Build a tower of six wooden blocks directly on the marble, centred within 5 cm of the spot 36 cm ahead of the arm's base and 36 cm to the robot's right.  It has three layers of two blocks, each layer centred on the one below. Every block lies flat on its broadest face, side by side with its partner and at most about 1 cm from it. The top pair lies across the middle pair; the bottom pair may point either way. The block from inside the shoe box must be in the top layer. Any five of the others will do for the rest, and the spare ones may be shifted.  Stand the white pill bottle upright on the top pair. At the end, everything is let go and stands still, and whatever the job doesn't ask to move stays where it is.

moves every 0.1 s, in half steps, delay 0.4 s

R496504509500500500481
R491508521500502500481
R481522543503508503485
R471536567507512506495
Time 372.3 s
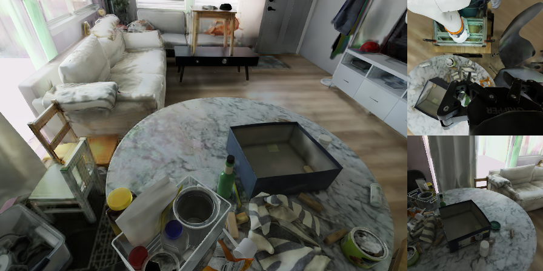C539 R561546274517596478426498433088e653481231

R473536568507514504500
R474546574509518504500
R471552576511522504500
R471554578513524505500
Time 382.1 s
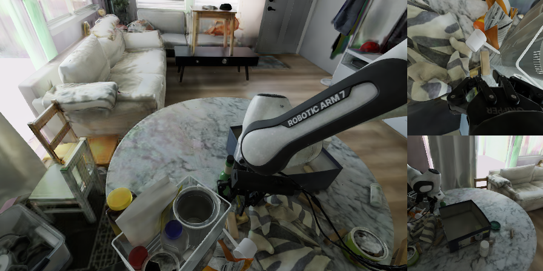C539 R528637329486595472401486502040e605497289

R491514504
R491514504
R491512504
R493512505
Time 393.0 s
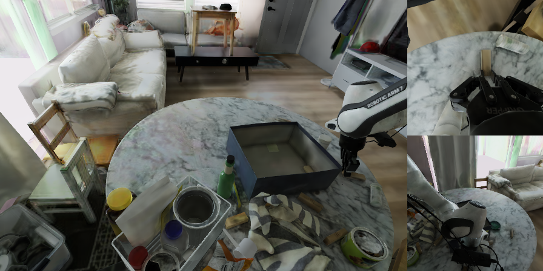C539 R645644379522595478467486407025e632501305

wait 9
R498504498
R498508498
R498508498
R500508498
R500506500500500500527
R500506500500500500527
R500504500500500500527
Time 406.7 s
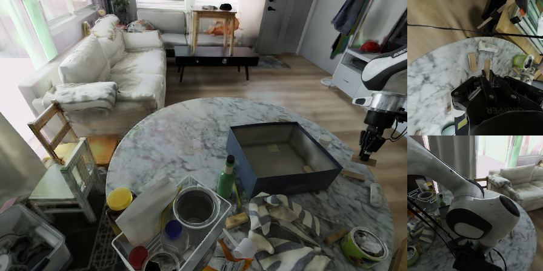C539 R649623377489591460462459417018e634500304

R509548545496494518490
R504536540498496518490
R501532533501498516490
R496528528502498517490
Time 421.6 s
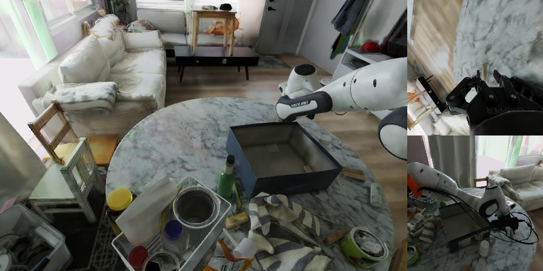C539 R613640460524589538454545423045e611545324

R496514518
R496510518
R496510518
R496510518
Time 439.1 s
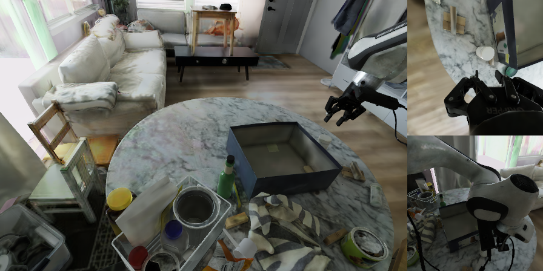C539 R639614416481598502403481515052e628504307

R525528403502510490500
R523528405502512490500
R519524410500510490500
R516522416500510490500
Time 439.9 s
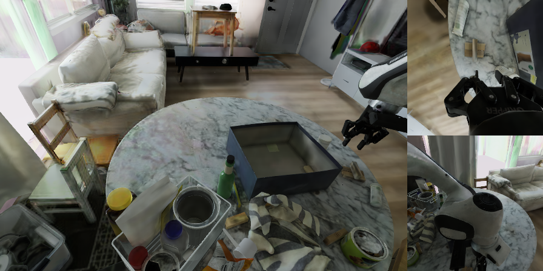C539 R650625392494600499403495525052e627495298

R501502467505504497500
R501500476
R502502480504502499500
R502502482
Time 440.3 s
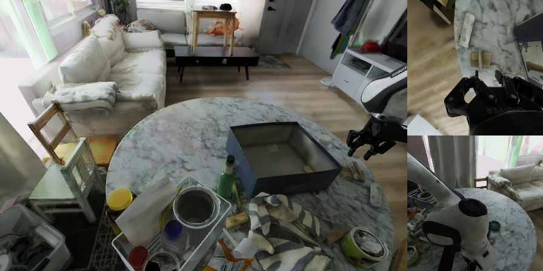C539 R652629384498600498404499529052e627493295

R501502484502502498500
R501502486
R499502487
R498500491
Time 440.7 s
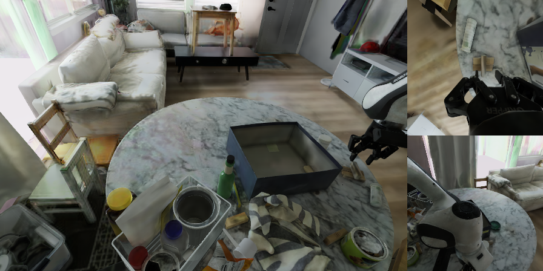C539 R653631381500600498405500530052e627493294

R499496496
R498494500
R498492502
R498492502
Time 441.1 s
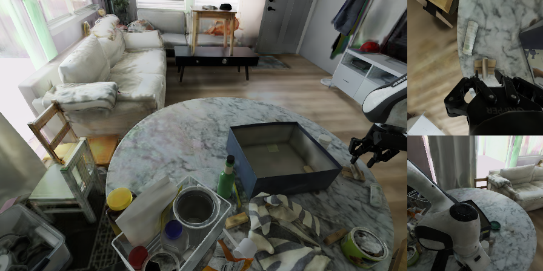C539 R653633379500600497405501531052e627493294

R498492502
R496492499
R497492497
R497494497
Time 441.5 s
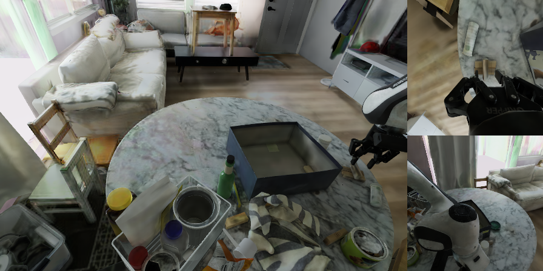C539 R653633379501600498405501531052e627493294

R498496498
hold
hold
hold
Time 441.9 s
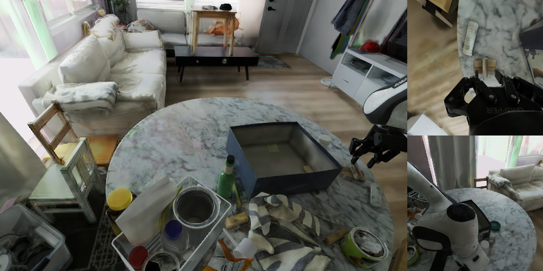C539 R653632379500600499405501531052e627492293

hold
hold
hold
hold
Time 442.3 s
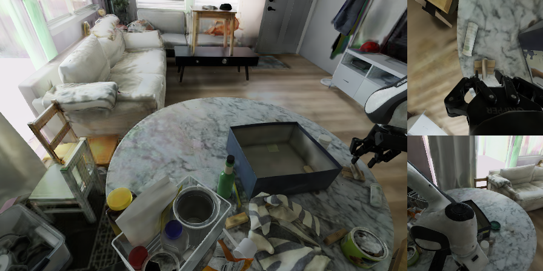C539 R653632378500600499405500531052e627492293

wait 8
R501514504
R500524508
R500524508
R500526510
R499522512
R499522514
R499518514
R497518512
R498518510
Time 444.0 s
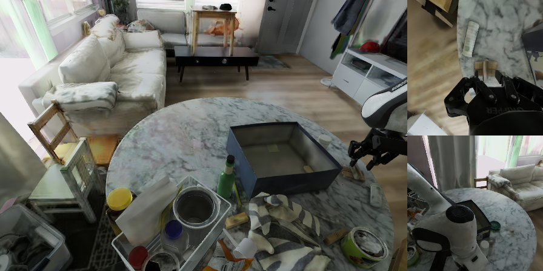C539 R653635378502600499405502530052e626493294

R498516508
R498510508
R498506510503498505500
R498502510503498505500
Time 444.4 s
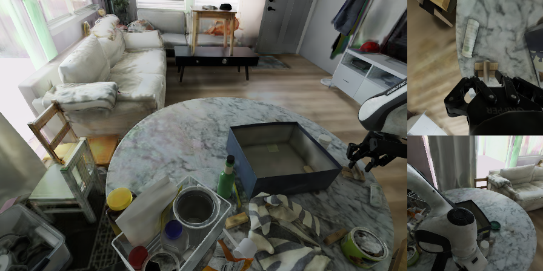C539 R653638378502600498405503531052e626494296

R498502510503498505500
R498502508503498505500
R498502508
R501500506
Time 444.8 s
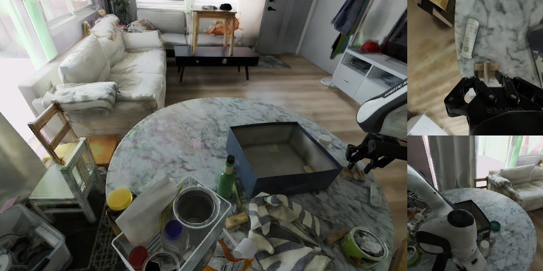C539 R653639378502600499405503531052e626495297

R499500504
hold
hold
hold
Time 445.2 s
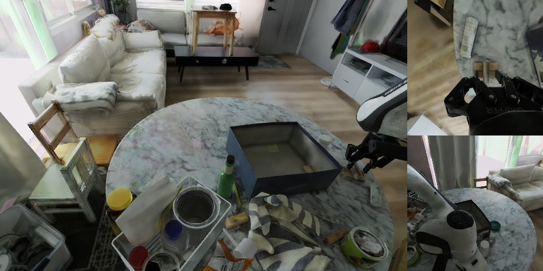C539 R653639379500600500405501531052e626495297

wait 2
R500500500500500500460
R500500500500500500460
R500500500500500500460
R500500500500500500461
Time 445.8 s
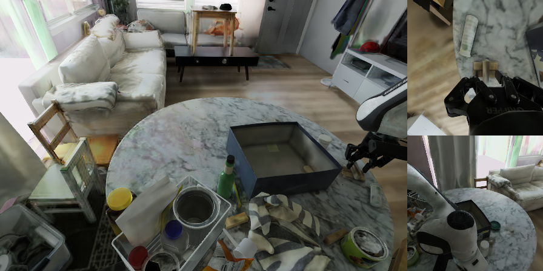C539 R653639379500600500405500530052e626495297

R500500500500500500470
R500500500500500500479
R500500500500500500485
R500500500500500500485
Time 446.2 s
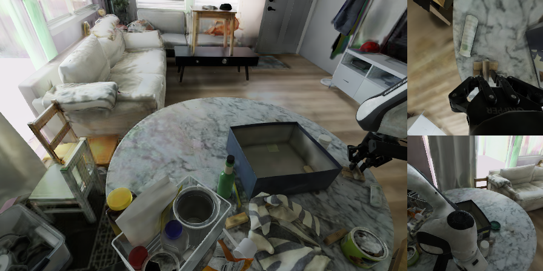C539 R653639379500600500405500530021e626495297

R500500500500500500485
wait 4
R504490499
R509482498
R511472498503500513490
R513462495507500526490
R510466494512500541490
R500472490514500550490
R492480490515500554490
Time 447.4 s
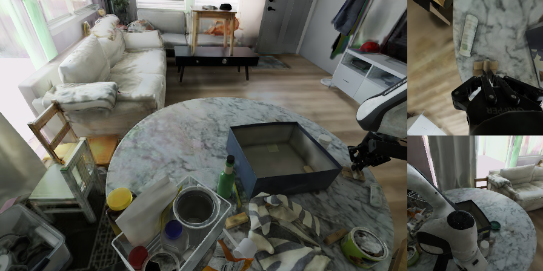C539 R653639380500600501405500531015e627495297

R483484492514500556490
R477484495517498555490
R476482499517498555490
R477482501519498555490
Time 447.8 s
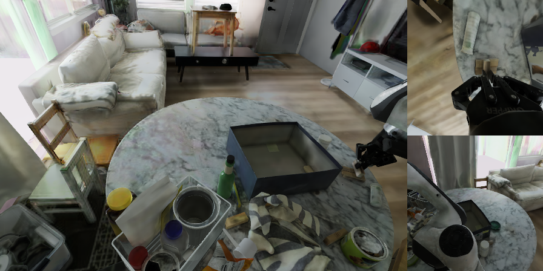C539 R656637380480598508408479531015e634494297

R479482504517500555490
R481486504517500555490
R482490506517500553490
R482502506513498544490
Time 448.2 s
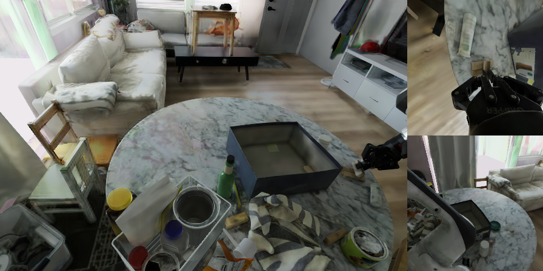C539 R654636379454588516417452529015e642494298

R482512506509498533490
R482516506507498524490
R480518506502498517490
R481516504502496511490
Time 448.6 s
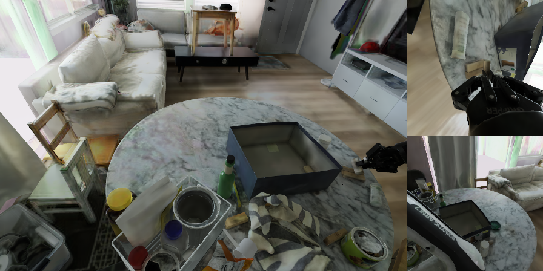C539 R652634379434571524433430524015e649497300

R485510501498496508490
R488506497499498506490
R491504494
R493500492
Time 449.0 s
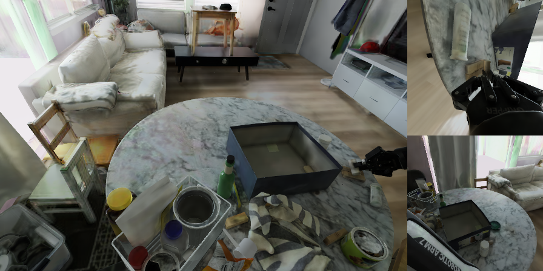C539 R651637380428565527439424521015e652500304

R493498492
R493496492
R493494494
R493496494
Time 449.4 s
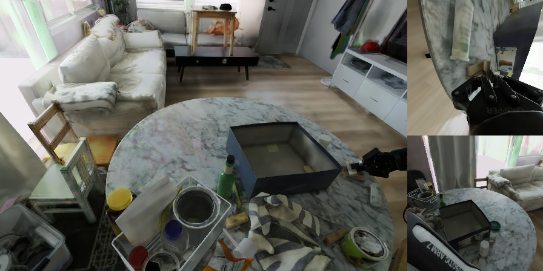C539 R650639381428564526439423521015e652502305

R495498495
R497498495
R499500496
hold
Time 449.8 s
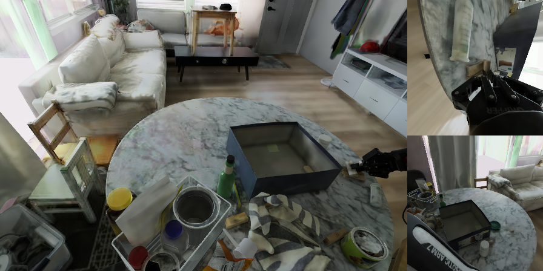C539 R650638380427563526440423521015e652502305

hold
R501502496
R500504498
R500504498498500500514
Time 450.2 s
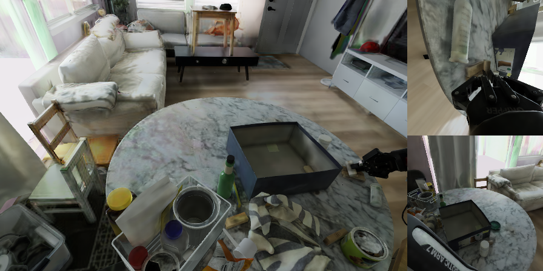C539 R649638380426563526441422521015e653502305

R500502498500500500506
R500502498500500500506
hold
hold
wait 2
